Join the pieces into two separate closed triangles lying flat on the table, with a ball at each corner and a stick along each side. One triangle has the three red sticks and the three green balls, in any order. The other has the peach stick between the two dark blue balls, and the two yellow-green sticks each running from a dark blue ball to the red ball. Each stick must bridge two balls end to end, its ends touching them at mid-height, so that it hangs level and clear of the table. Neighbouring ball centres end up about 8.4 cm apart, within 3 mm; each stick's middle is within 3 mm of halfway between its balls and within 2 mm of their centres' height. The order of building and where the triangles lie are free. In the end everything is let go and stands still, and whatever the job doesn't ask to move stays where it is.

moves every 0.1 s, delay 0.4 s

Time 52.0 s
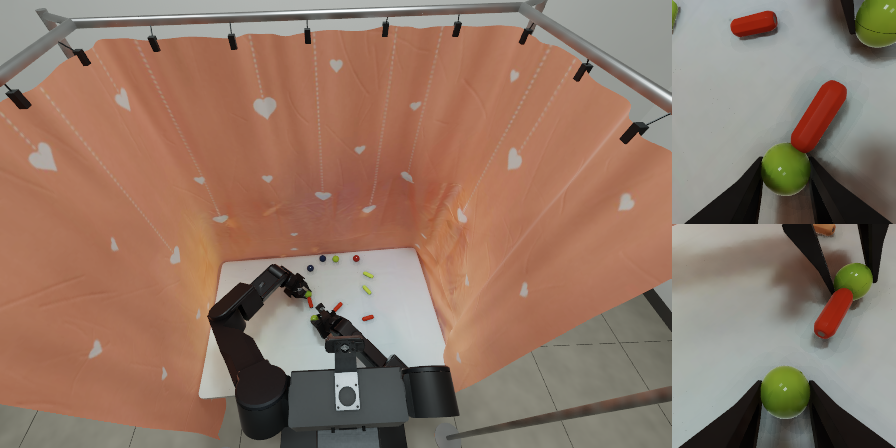C551 R476805369433558546563513577033e572791303 L470807396562577486442534426033e406734346

R499502509
R500502506
R501502505
R501502505
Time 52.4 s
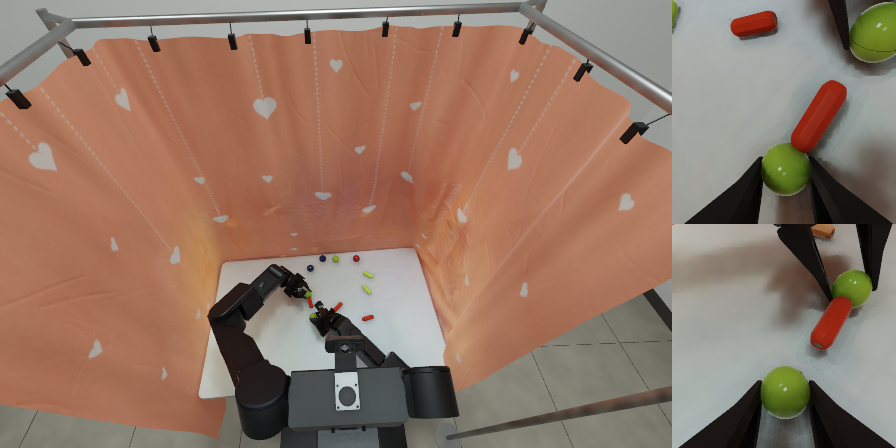C551 R475806371433558545563512577033e571790305 L470807396562577486442534426033e406734346

R501502505
R501501504
R501500503
hold
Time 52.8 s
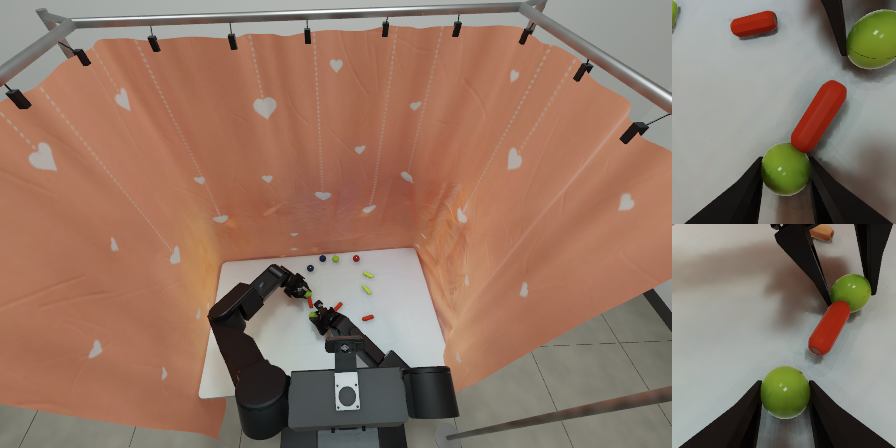C551 R474806372433558545562512577033e570790306 L470807396562577486442534426033e406734346

hold
hold
hold
hold
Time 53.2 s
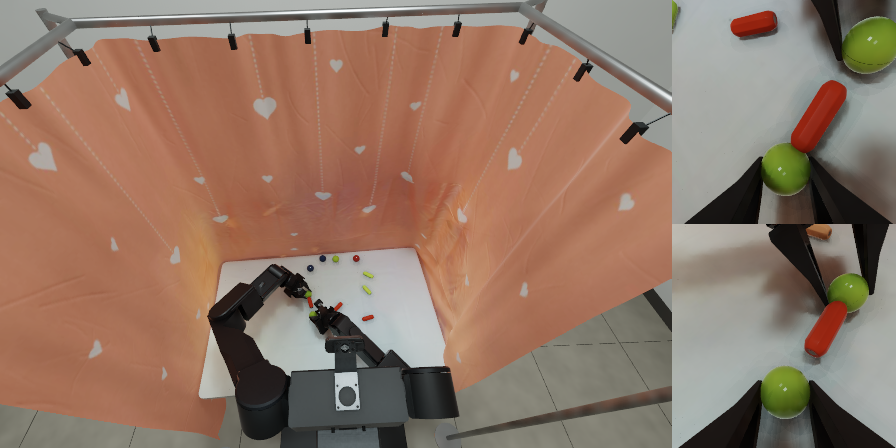C551 R474806373433559545563513577033e570790306 L470807396562577486442534426033e406734346

R500499500
R501498501
R501497502
R501496502
R500497502
R499497502
R499498503
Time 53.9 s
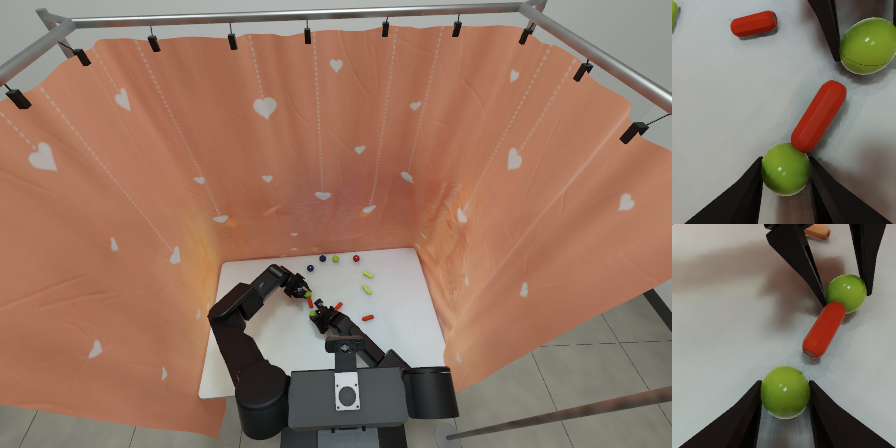C551 R474806373433559545563513577033e570790307 L470807396562577486442534426033e406734346

R499499503
hold
hold
hold
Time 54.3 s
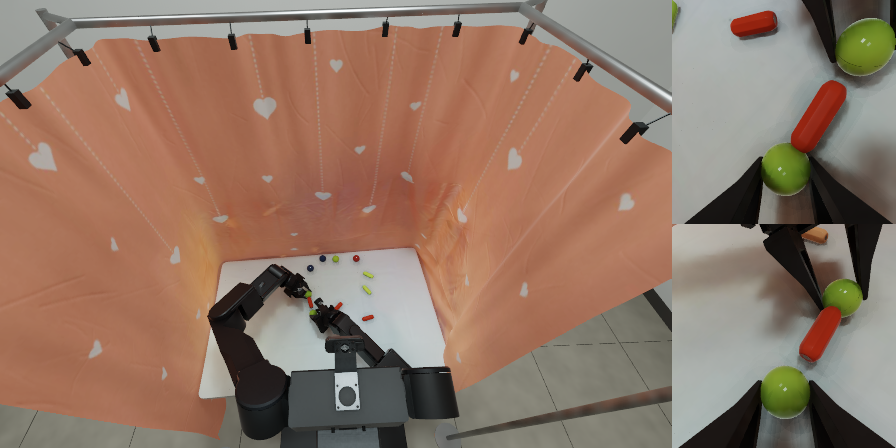C551 R474805374433558546563513577033e570790307 L470807396562577486442534426033e406734346

hold
R501500500
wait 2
R501500501
R501500502
R501500502
R501500502
R500501502
R500501502
hold
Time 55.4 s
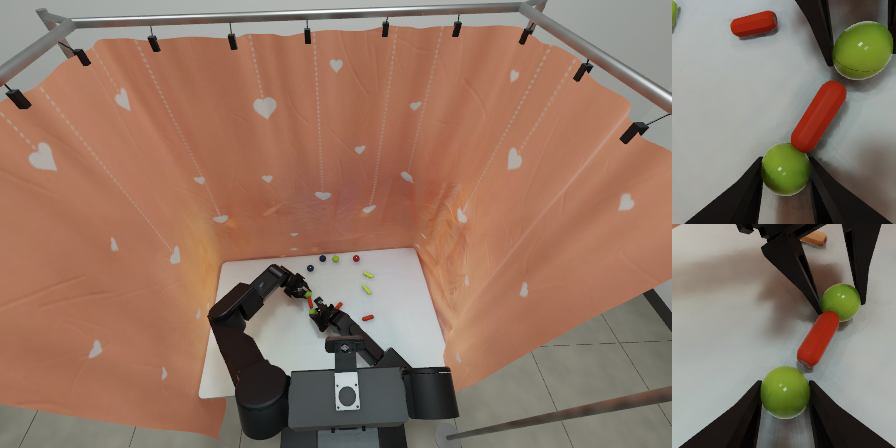C551 R474805375433558546563513577033e570790308 L470807396562577486442534426033e406734346

hold
hold
R500500499
R501500497
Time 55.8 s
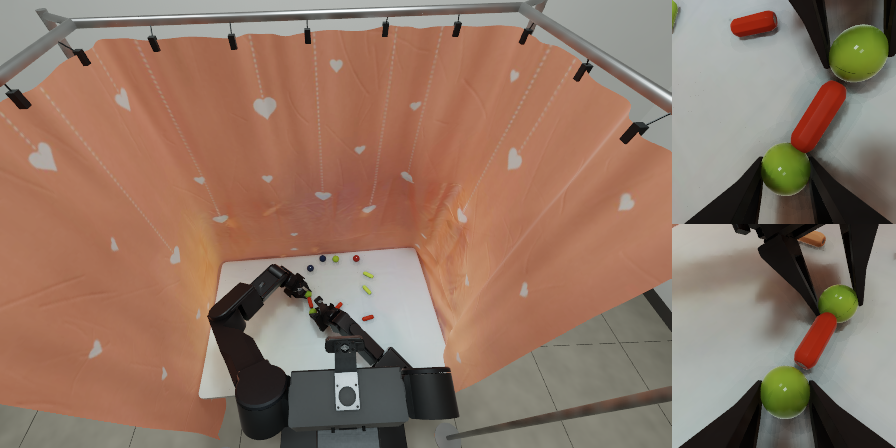C551 R474805376433558546563513577033e570789309 L470807396562577486442534426033e406734346

R501500496
R501500495
R502500494
R502499493
R502499494
R501499493
R501501494
R501502494
R501502495
R501502495
R501502496
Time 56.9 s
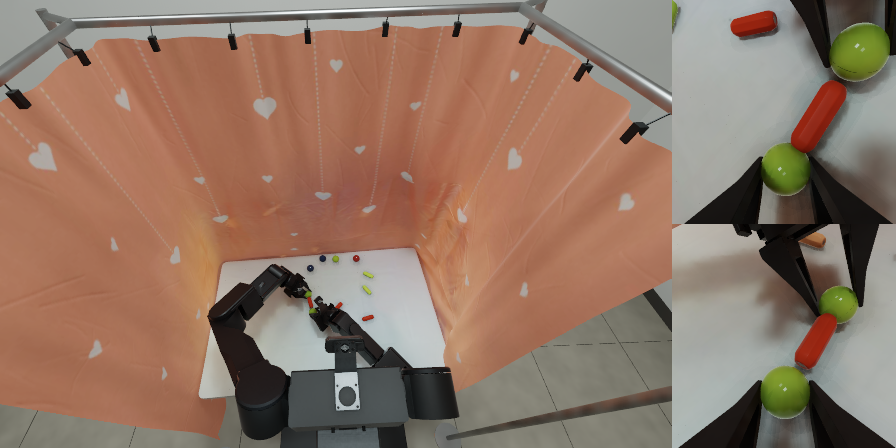C551 R474805375433558546563513577033e570789308 L470807396562577486441534426033e406734346

R501503497
R501502498
R502502499
R502503498
R502504498
R502504498
R502504498
R502504498
R501502499
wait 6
R500501498
R501501496
R501501495
R501499495
R501498496
R501497495
R501496496
R501495497
R501496499
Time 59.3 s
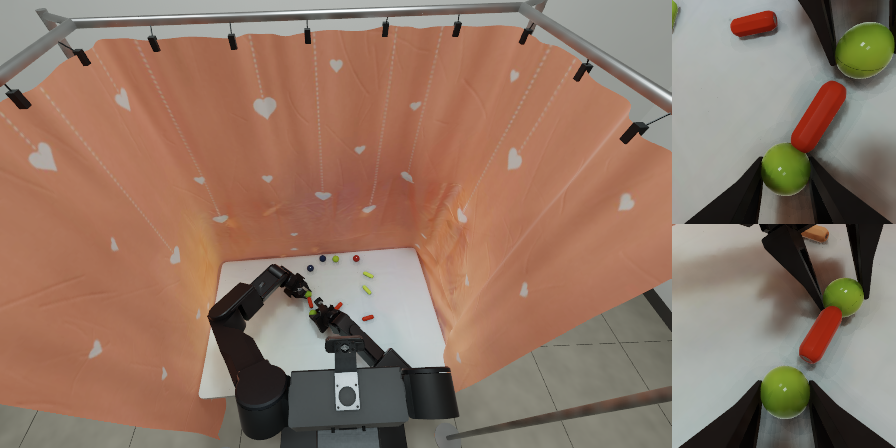C551 R474806374433559545563514577033e570790307 L470807396562577486441534426033e406734346

R501496499
R501497500
R500497501
R500497501
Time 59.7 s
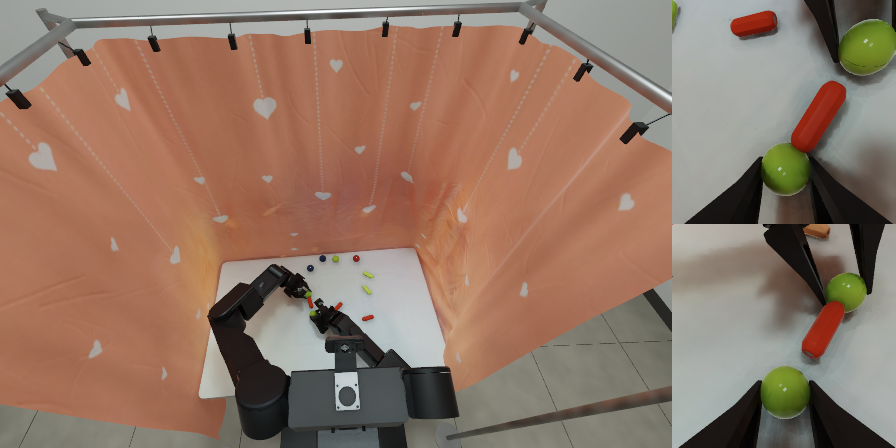C551 R475806373433559545563514576033e570790307 L470807396562577486441534426033e406734346

R500497502
R499496503
R499497504
R499498503
R500498502
R500497502
R499497502
R499496502
R499496502
R499497502
R499498501
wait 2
